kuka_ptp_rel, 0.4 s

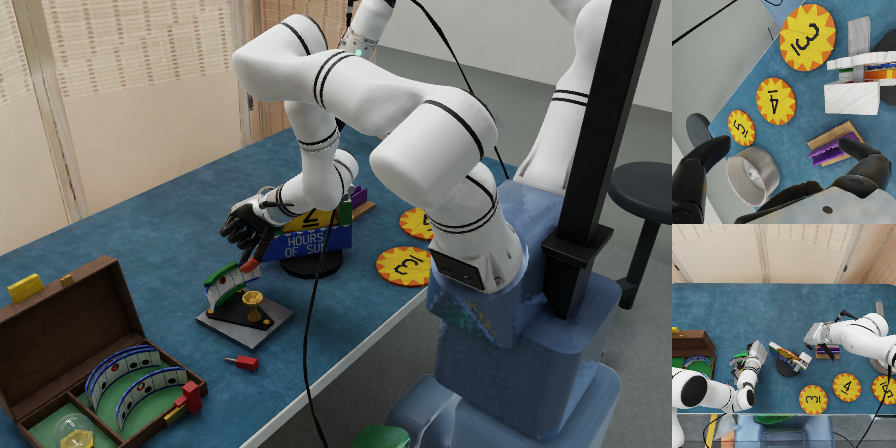R joints 103 -50 -5 -81 -31 -32 -29, 405 -162 234, -41 -36 -84, 57 62 -54, 98, tips -1 72 143, -9 155 156, -18 81 95, -35 85 84, -51 84 72. L joints -103 -90 10 -95 -23 54 84, 431 132 78, -1 44 -90, 80 -53 -27, 18, tips 1 93 120, 20 112 155, 26 76 99, 42 76 86, 54 81 69. Camera -267 719 762, 53 -65 -55, -77 -63 0

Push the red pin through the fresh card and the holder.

R: GRIP(102.6)
L: PTP_REL {A1 3.71, A2 9.51, A3 0.61, A4 -11.35, A5 13.49, A6 3.97, A7 -3.53}
L: GRIP(28.4)
L: SET_thumb({thumb_x 0.3, thumb_y -0.7, thumb_z 1.5})
L: SET_index({index_x 0.0, index_y 1.9, index_z 0.8})
